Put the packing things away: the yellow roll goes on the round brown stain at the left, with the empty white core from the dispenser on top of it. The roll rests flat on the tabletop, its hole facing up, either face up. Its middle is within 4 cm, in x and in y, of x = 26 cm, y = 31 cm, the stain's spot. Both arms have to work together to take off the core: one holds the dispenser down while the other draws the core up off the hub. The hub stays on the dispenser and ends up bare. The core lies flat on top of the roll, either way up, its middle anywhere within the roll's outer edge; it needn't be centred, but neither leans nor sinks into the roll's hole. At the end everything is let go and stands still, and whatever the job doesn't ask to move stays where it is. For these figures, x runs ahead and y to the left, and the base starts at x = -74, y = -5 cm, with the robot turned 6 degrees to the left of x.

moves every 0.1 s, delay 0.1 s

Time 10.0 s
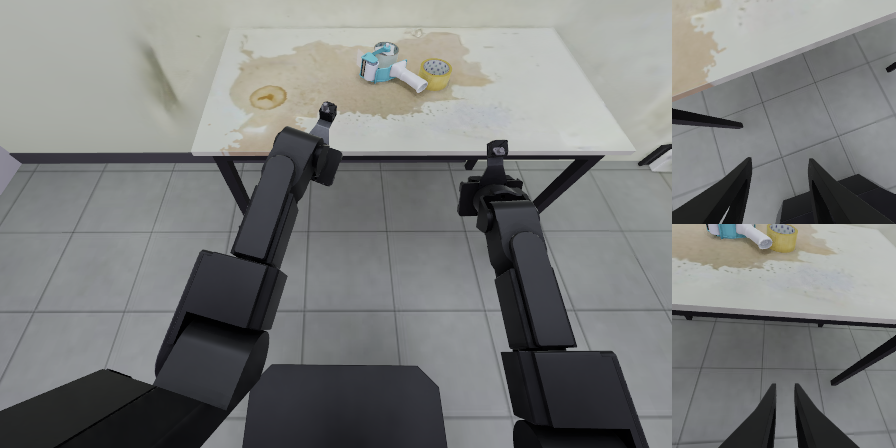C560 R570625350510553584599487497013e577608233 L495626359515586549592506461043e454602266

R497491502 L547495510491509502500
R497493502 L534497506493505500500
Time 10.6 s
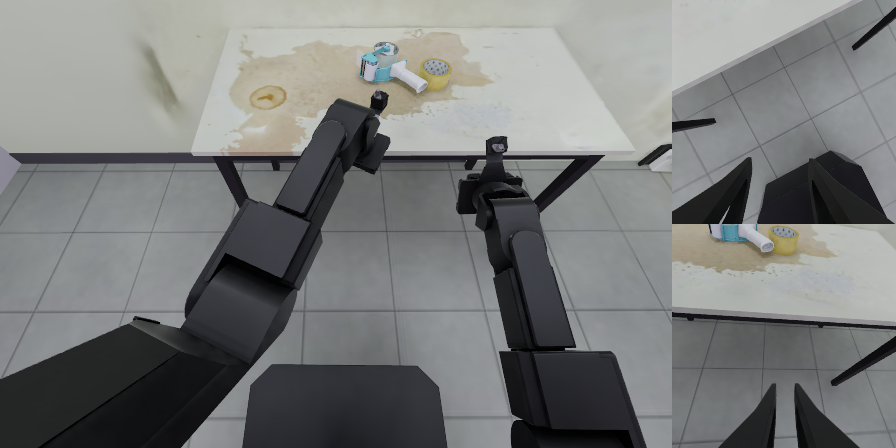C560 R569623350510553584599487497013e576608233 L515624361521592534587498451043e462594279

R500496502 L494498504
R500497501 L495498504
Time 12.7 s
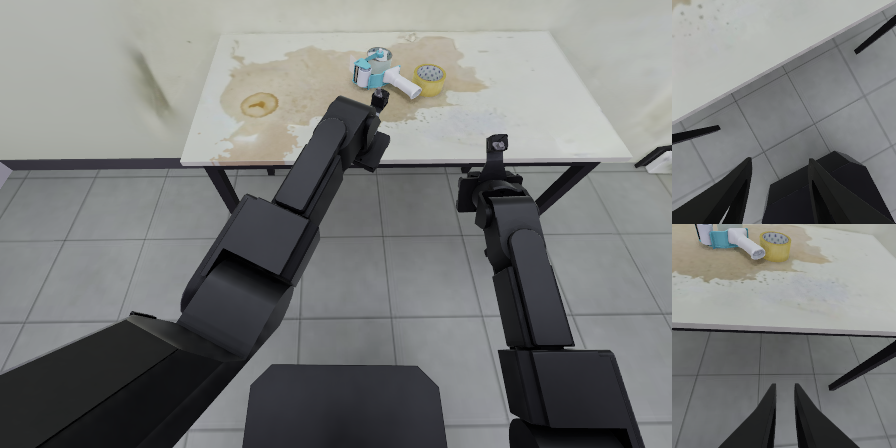C560 R569622350510553584599487496013e576608233 L514624362520592535587500451043e461593280

B518492497
B518492497
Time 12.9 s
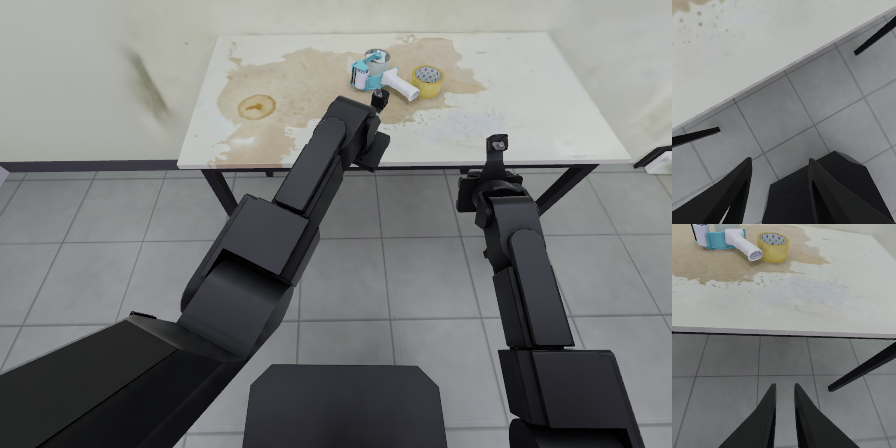C560 R569622350510553584599487496013e576608233 L514624362520592535587500451043e461593280

B519492497
B519492498
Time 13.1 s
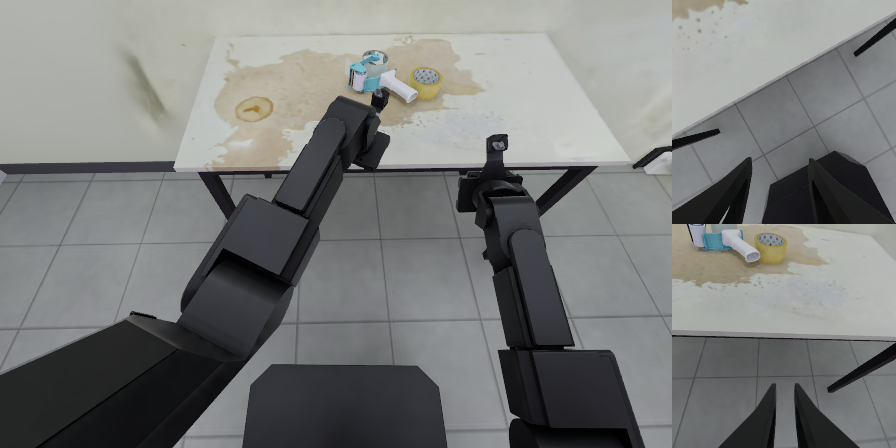C560 R569622350510553584599487496013e576608233 L514624362520592535587500451043e461593280

B519492498
B519492497
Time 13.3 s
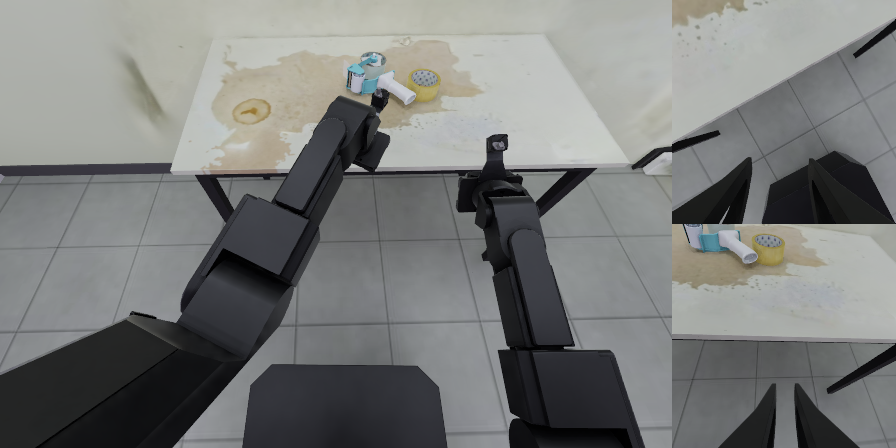C560 R569622350510553584599487496013e576608233 L514624362520592535587500451043e461593280

B519492497
B519492497
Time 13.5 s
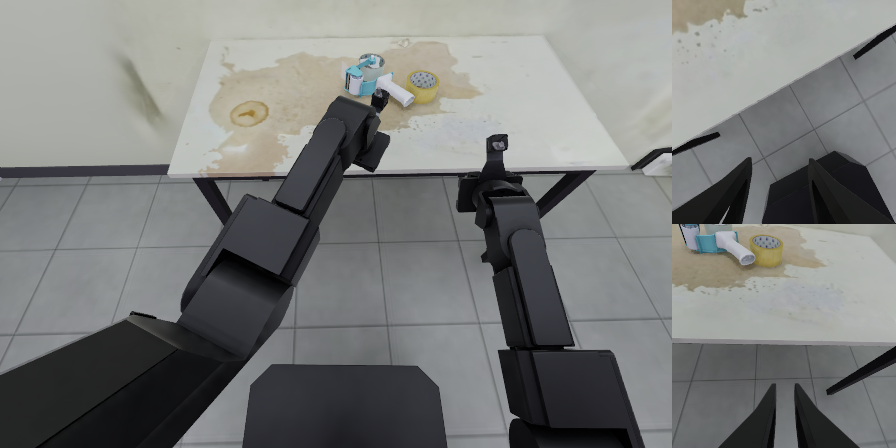C560 R569622350510553584599487496013e576608233 L514624362520592535587500451043e461593280

B519491497
B519491497
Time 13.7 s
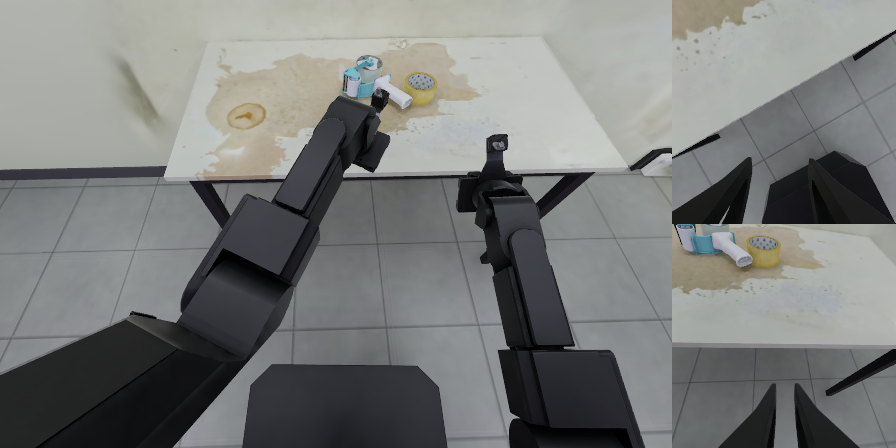C560 R569622350510553584599487496013e576608233 L514624362520592535587500451043e461593280

B518491497
B518492497
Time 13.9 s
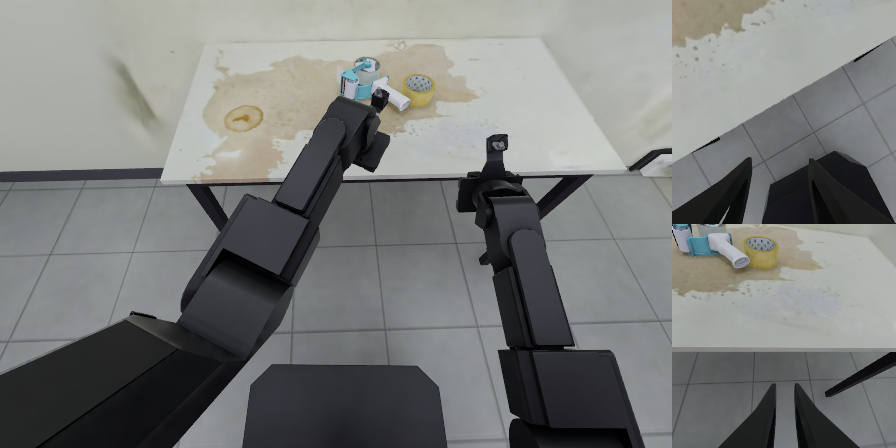C560 R569622350510553584599487496013e576608233 L514624362520592535587500451043e461593280

B518492497
B519492497
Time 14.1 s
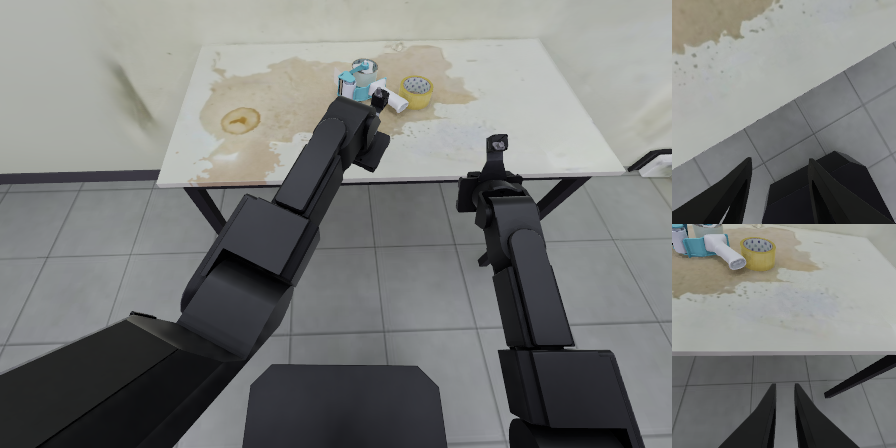C560 R569622350510553584599487496013e576608233 L514624362520592535587500451043e461593280

B519492497
B519492497
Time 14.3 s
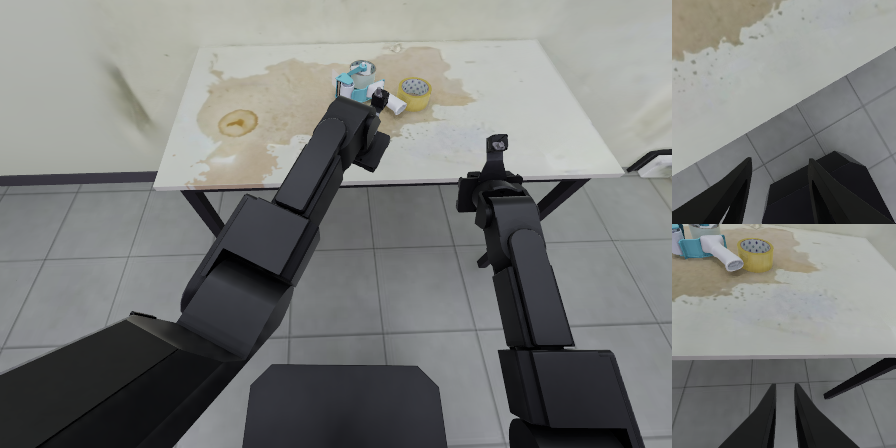C560 R569622350510553584599487496013e576608233 L514624362520592535587500451043e461593280

B519492497
B519492497
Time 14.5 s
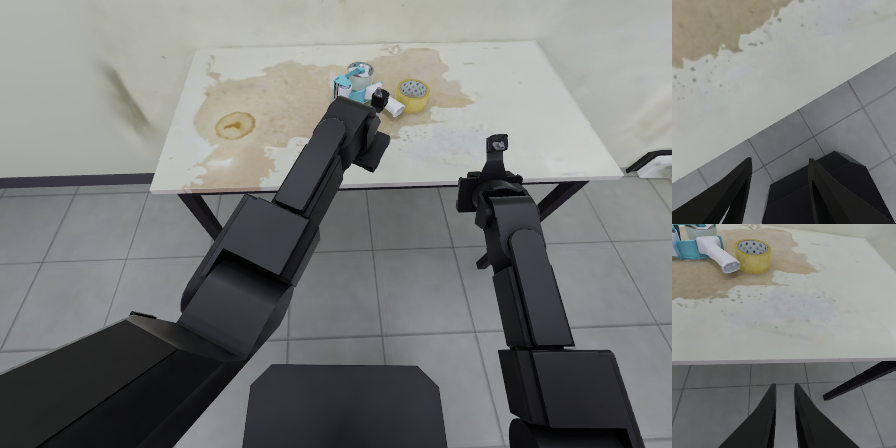C560 R569622350510553584599487496013e576608233 L514624362520592535587500451043e461593280

B519492497
B519492497
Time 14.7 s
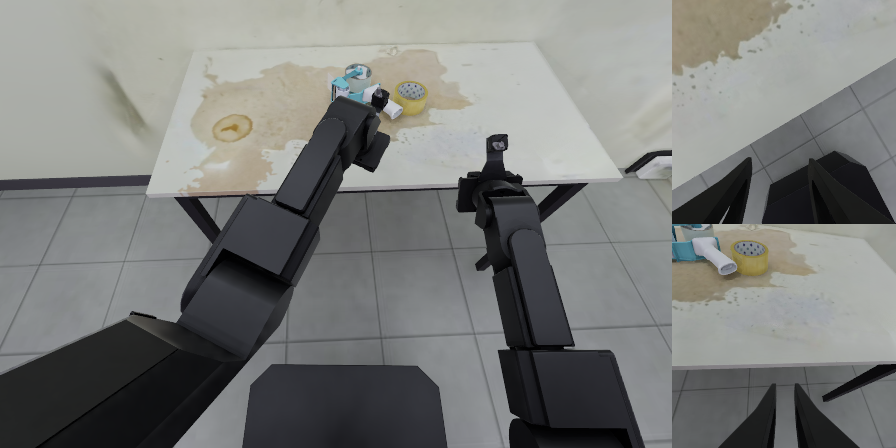C560 R569622350510553584599487496013e576608233 L514624362520592535587500451043e461593280

B519492497
B519492497
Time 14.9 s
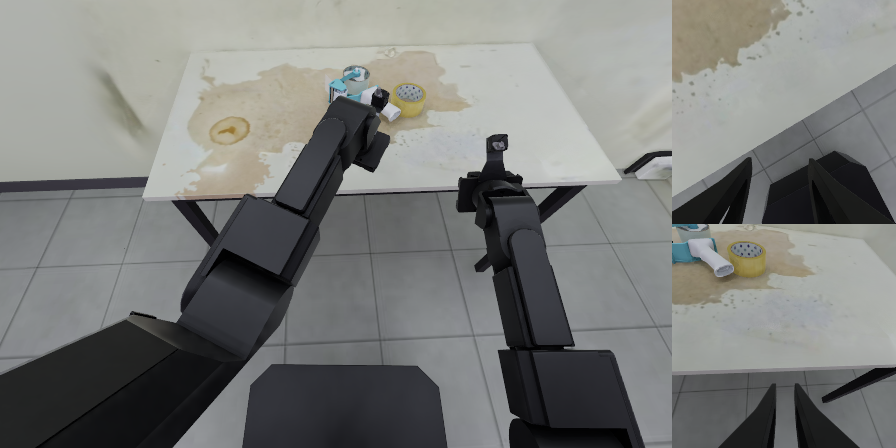C560 R569622350510553584599487496013e576608233 L514624362520592535587500451043e461593280

B518492497
B518492498
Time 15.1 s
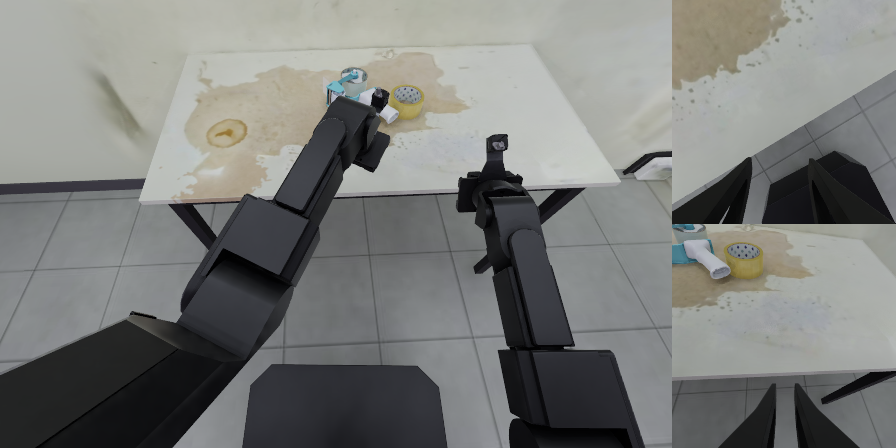C560 R569622350510553584599487496013e576608233 L514624362520592535587500451043e461593280

B518492497
B519492497
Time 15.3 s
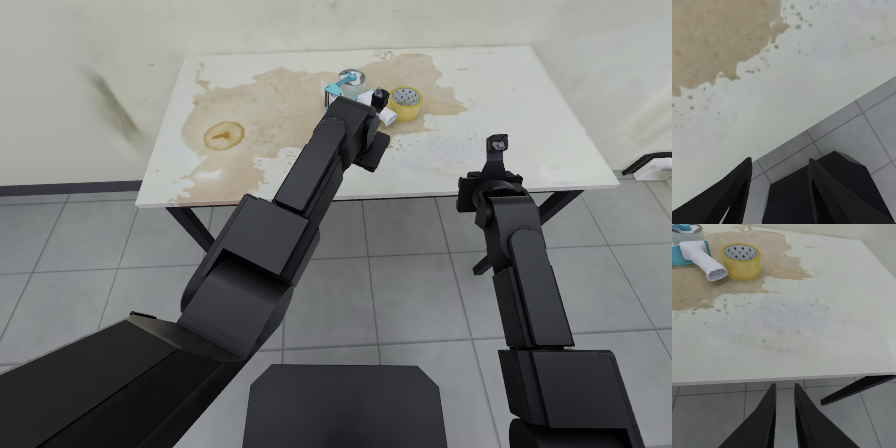C560 R569622350510553584599487496013e576608233 L514624362520592535587500451043e461593280

B519492497
B519491497
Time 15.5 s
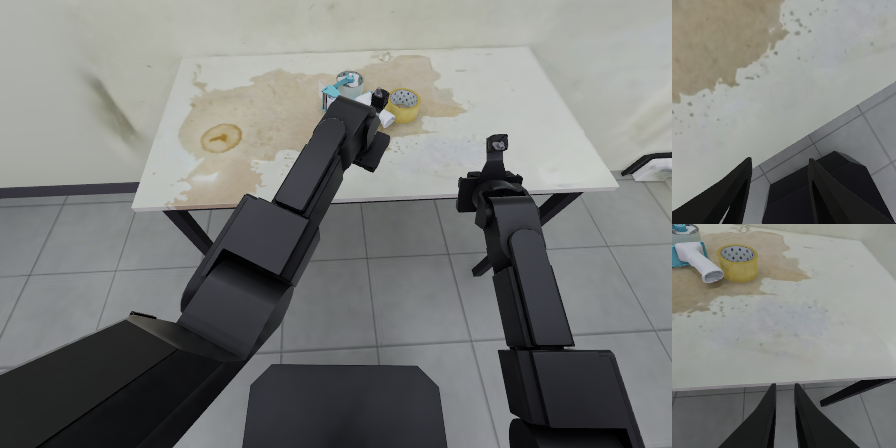C560 R569622350510553584599487496013e576608233 L514624362520592535587500451043e461593280

B519491497
B519491497
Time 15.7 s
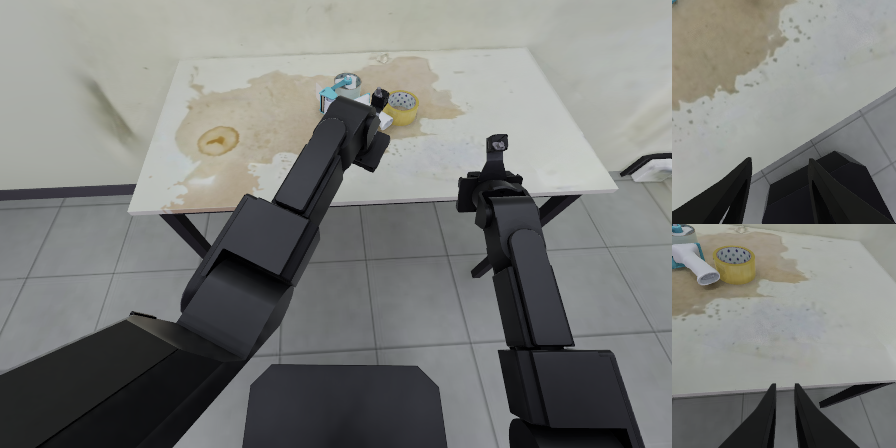C560 R569622350510553584599487496013e576608233 L514624362520592535587500451043e461593280

B519492497
B519492497
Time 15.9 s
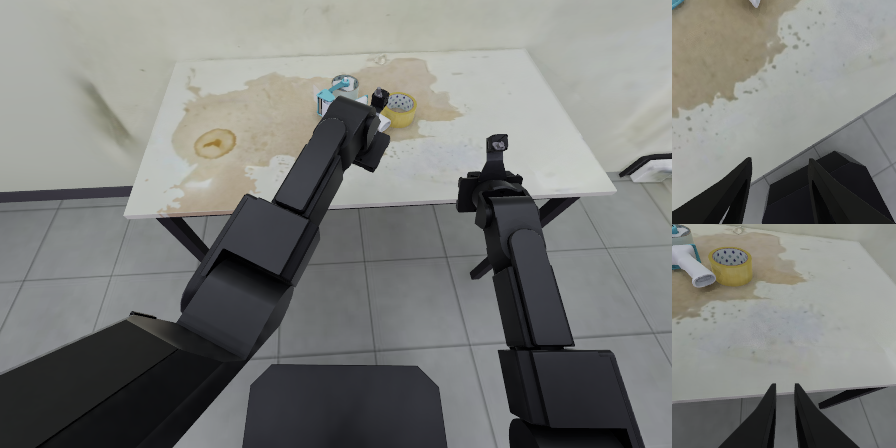C560 R569622350510553584599487496013e576608233 L514624362520592535587500451043e461593280

B519492498
B519492498
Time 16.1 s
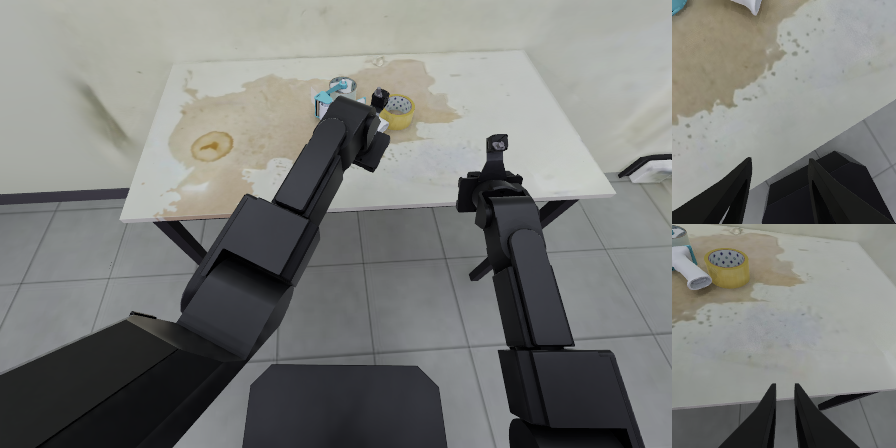C560 R569622350510553584599487496013e576608233 L514624362520592535587500451043e461593280

B519492497
B519492497
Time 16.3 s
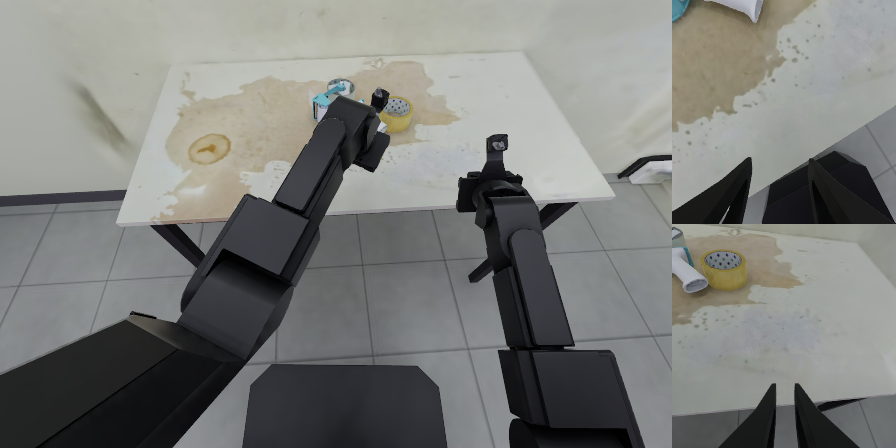C560 R569622350510553584599487496013e576608233 L514624362520592535587500451043e461593280

B518492497
B518492497
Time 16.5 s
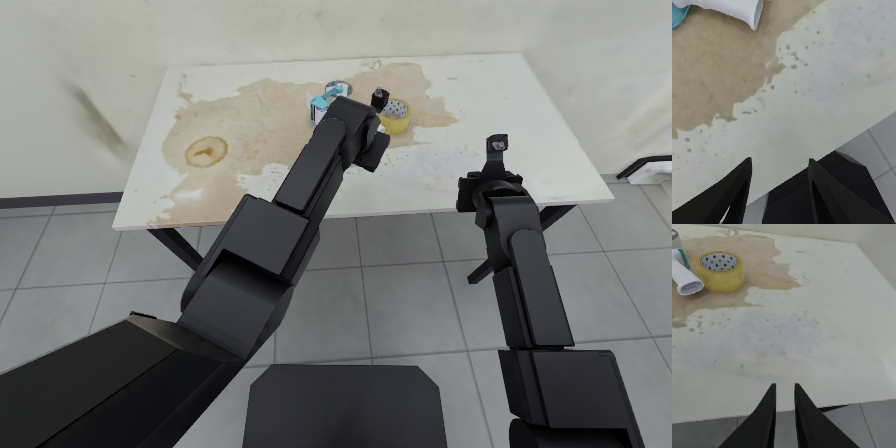C560 R569622350510553584599487496013e576608233 L514624362520592535587500451043e461593280

B518492497
B519492497
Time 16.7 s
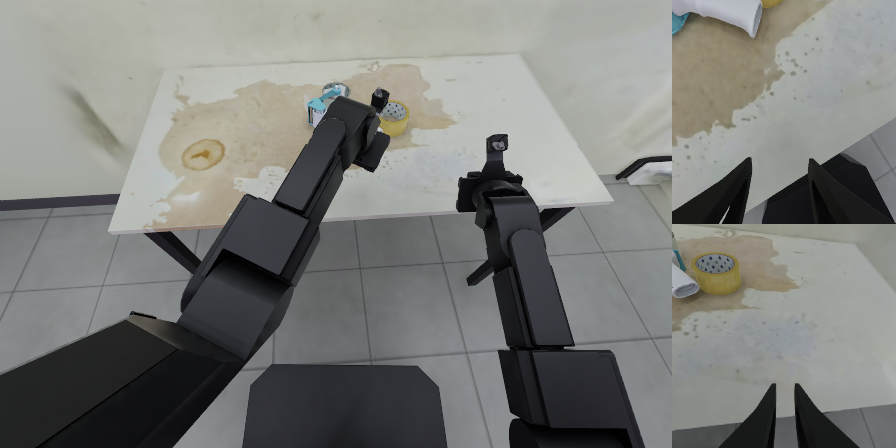C560 R569622350510553584599487496013e576608233 L514624362520592535587500451043e461593280

B519492497
B519492497
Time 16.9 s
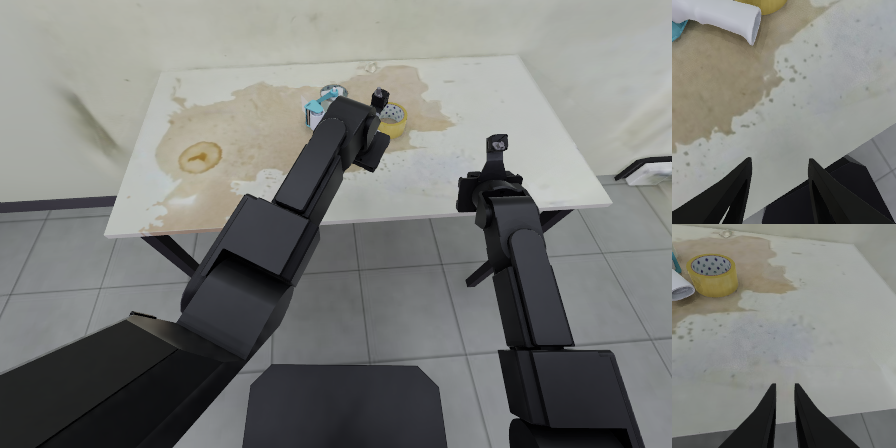C560 R569622350510553584599487496013e576608233 L514624362520592535587500451043e461593280

B519492497
B519492497
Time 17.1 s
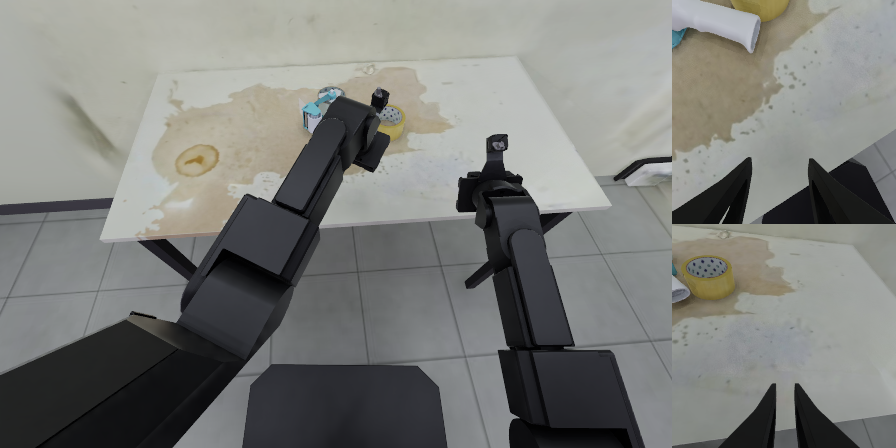C560 R569622350510553584599487496013e576608233 L514624362520592535587500451043e461593280

B519492497
B519492497
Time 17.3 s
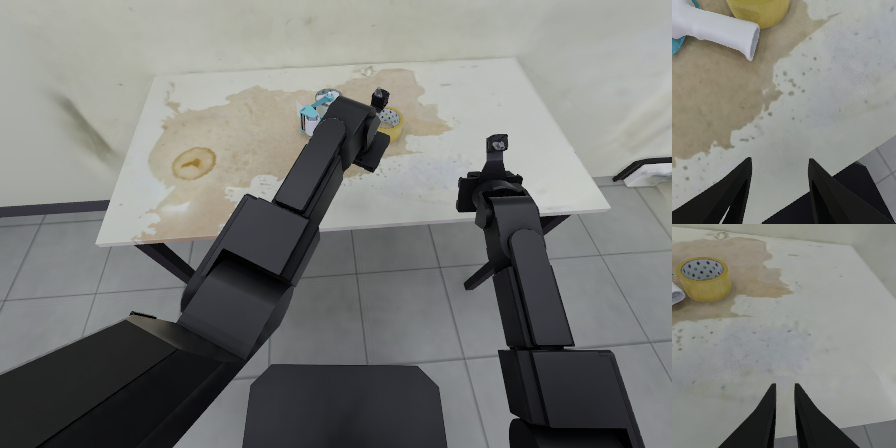C560 R569622350510553584599487496013e576608233 L514624362520592535587500451043e461593280

B519492497
B518491497
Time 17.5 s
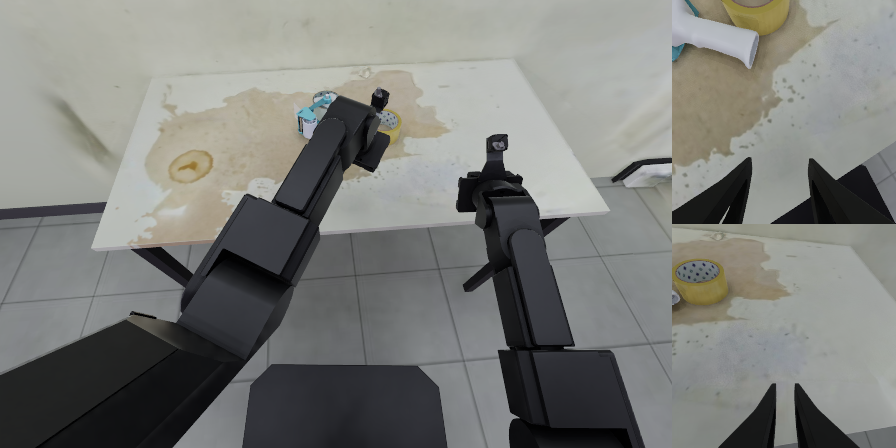C560 R569622350510553584599487496013e576608233 L514624362520592535587500451043e461593280

B518491497
B518491497
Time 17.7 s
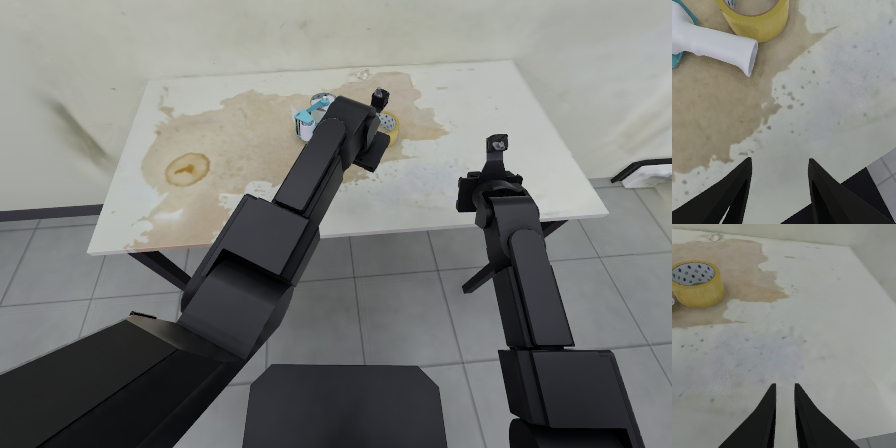C560 R569622350510553584599487496013e576608233 L514624362520592535587500451043e461593280

B519492497
B519492497
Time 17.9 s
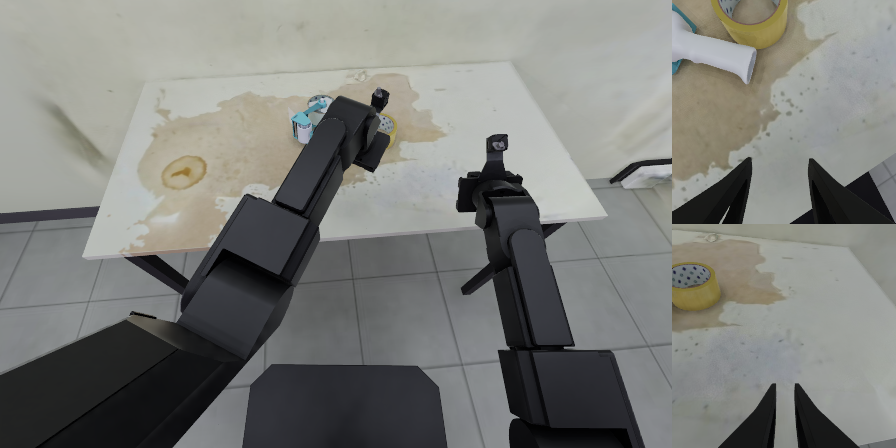C560 R569622350510553584599487496013e576608233 L514624362520592535587500451043e461593280

B519492497
B519492498
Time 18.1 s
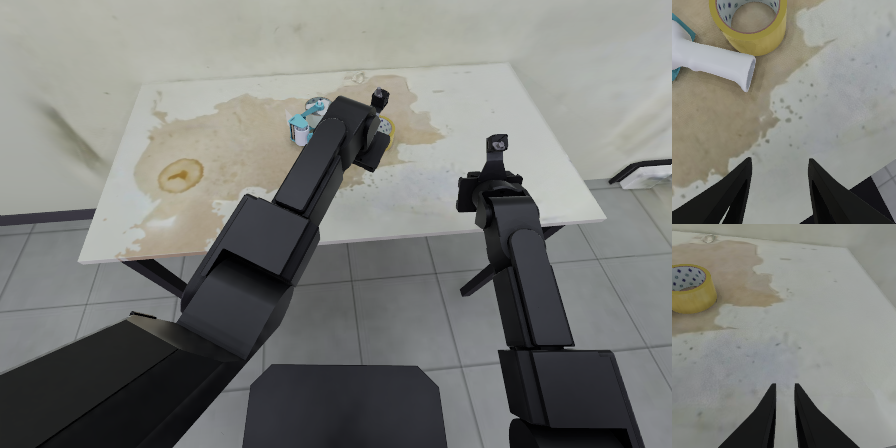C560 R569622350510553584599487496013e576608233 L514624362520592535587500451043e461593280

B519492498
B519492497
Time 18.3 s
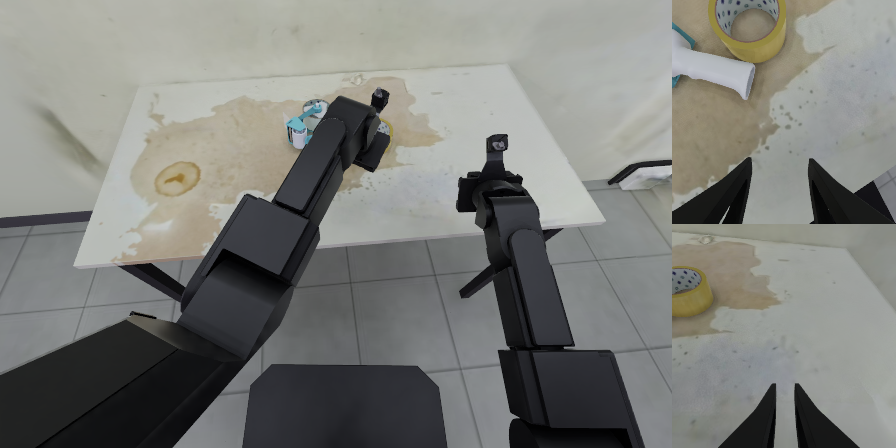C560 R569622350510553584599487496013e576608233 L514624362520592535587500451043e461593280

B519492497
B519492497
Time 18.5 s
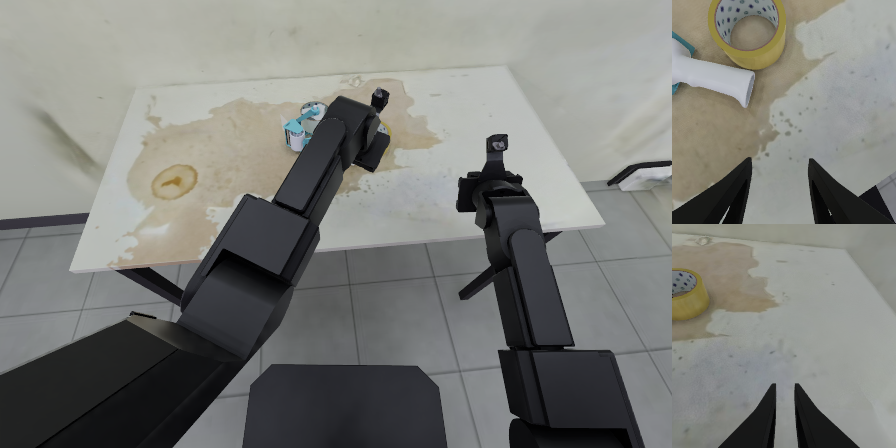C560 R569622350510553584599487496013e576608233 L514624362520592535587500451043e461593280

B519492497
B519492497
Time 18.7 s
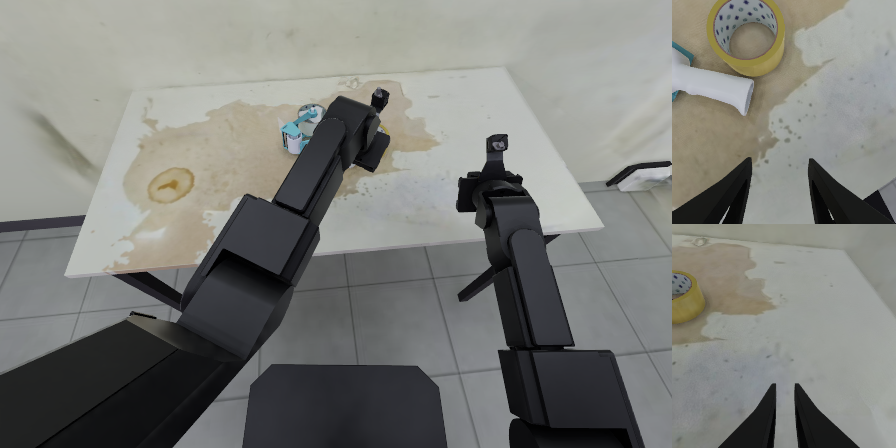C560 R569622350510553584599487496013e576608233 L514624362520592535587500451043e461593280

B519492497
B519492497
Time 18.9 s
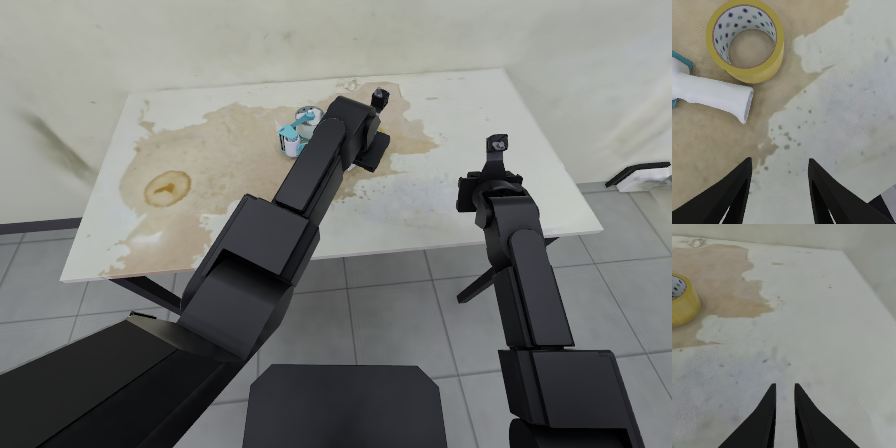C560 R569622350510553584599487496013e576608233 L514624362520592535587500451043e461593280

B518492497
B518492497
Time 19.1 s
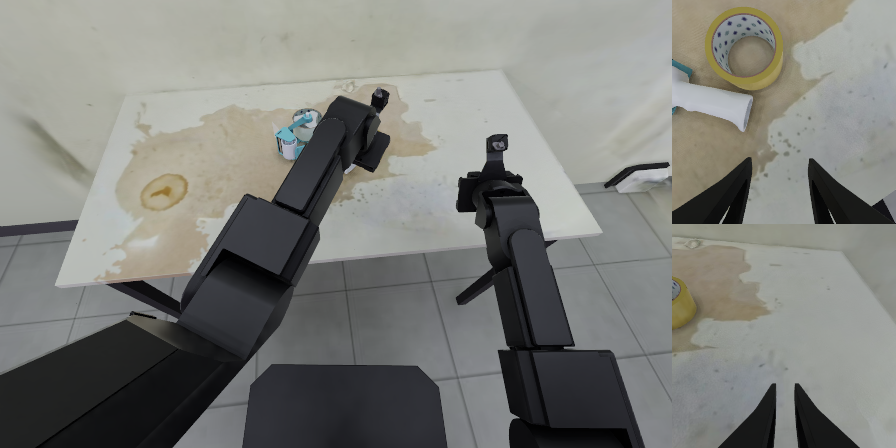C560 R569622350510553584599487496013e576608233 L514624362520592535587500451043e461593280

B518492497
B519492497
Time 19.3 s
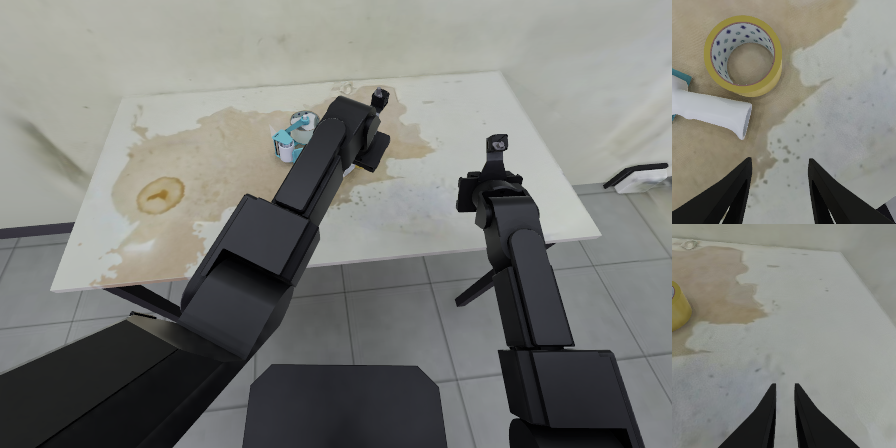C560 R569622350510553584599487496013e576608233 L514624362520592535587500451043e461593280

B519492497
B519492497
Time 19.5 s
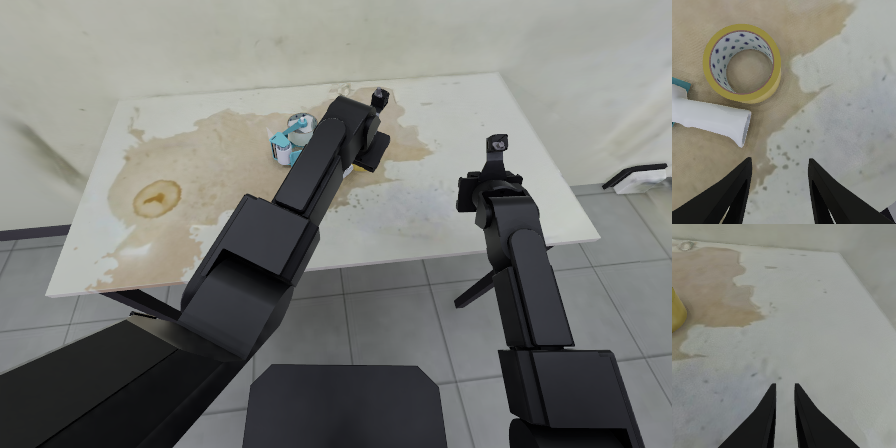C560 R569622350510553584599487496013e576608233 L514624362520592535587500451043e461593280

B519492497
B519492498
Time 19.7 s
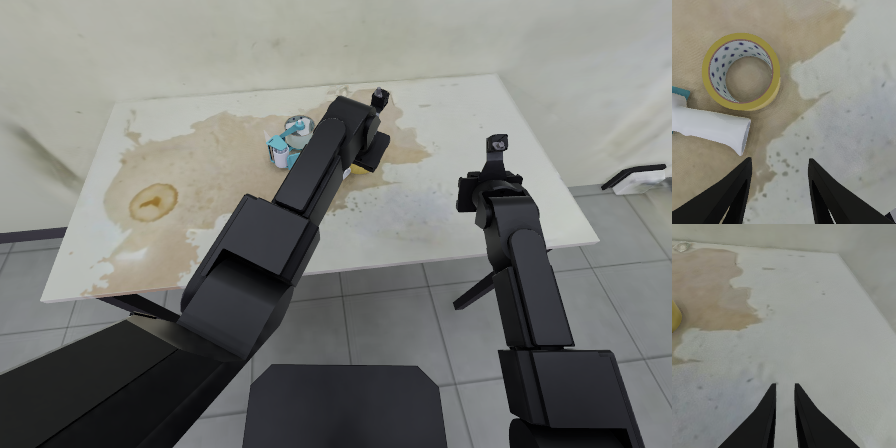C560 R569622350510553584599487496013e576608233 L514624362520592535587500451043e461593280

B519492497
B519492497
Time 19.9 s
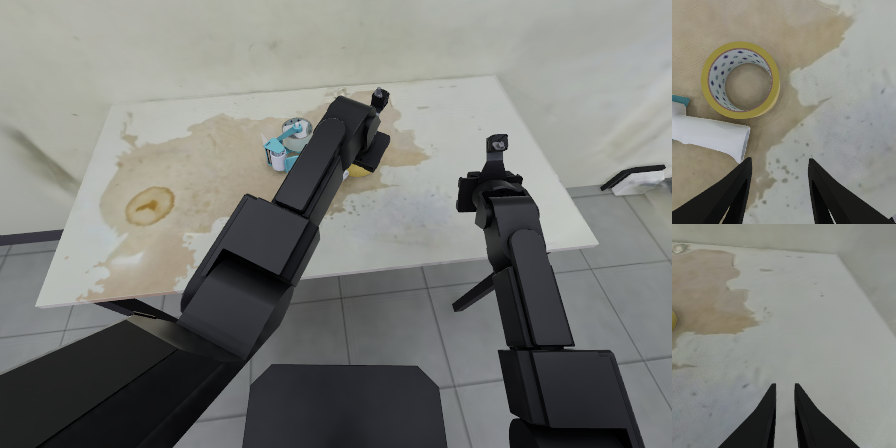C560 R569622350510553584599487496013e576608233 L514624362520592535587500451043e461593280

B519492497
B519491497
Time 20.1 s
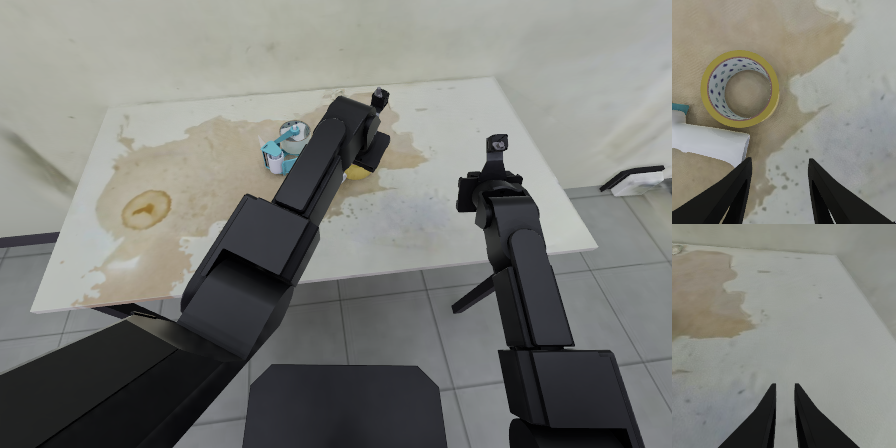C560 R569622350510553584599487496013e576608233 L514624362520592535587500451043e461593280

B519491497
B519491497
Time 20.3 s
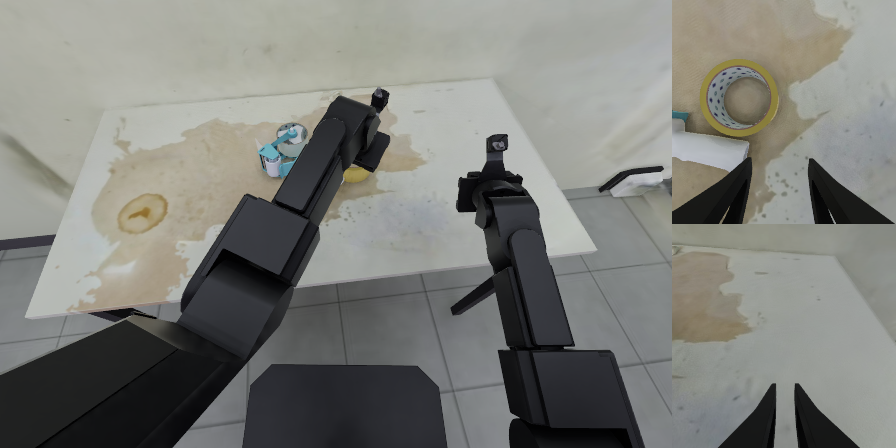C560 R569622350510553584599487496013e576608233 L514624362520592535587500451043e461593280

B519492497
B519492497
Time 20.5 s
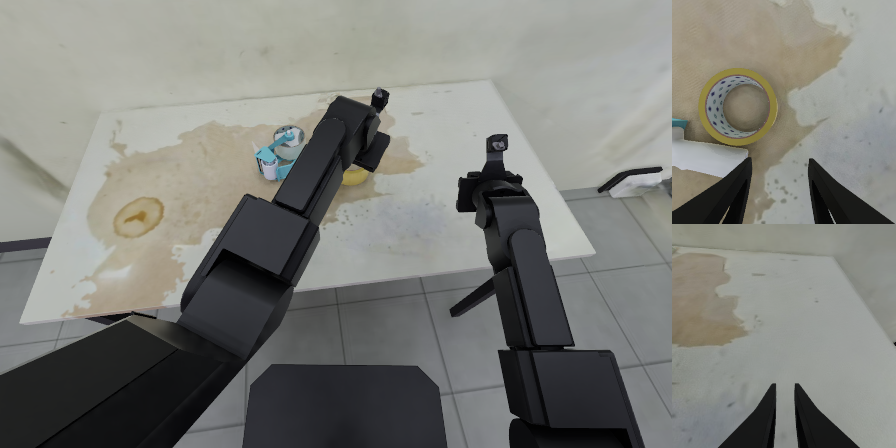C560 R569622350510553584599487496013e576608233 L514624362520592535587500451043e461593280

B519492497
B518492497
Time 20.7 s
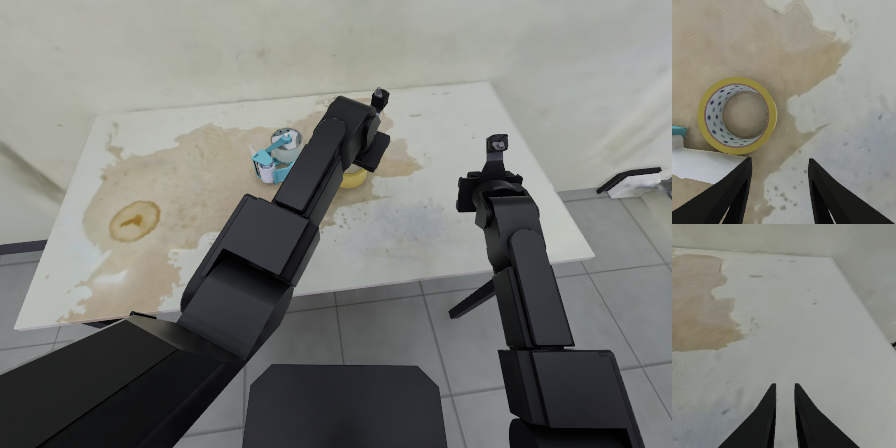C560 R569622350510553584599487496013e576608233 L514624362520592535587500451043e461593280

B518492497
B518492497
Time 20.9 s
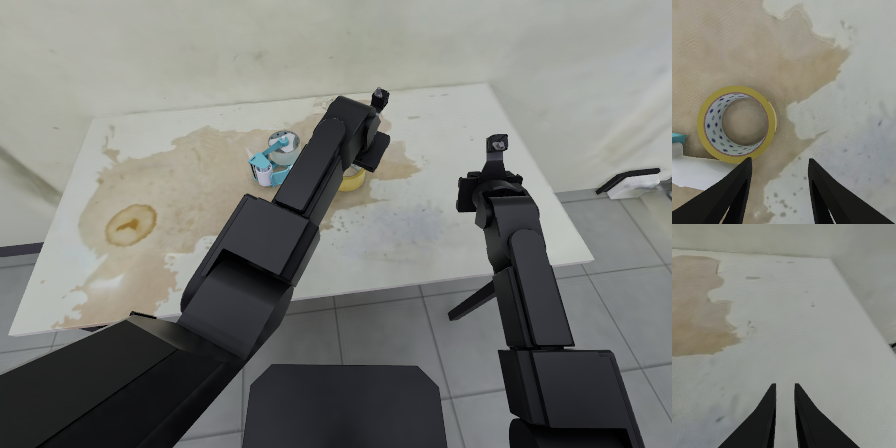C560 R569622350510553584599487496013e576608233 L514624362520592535587500451043e461593280

B519492497
B514494498
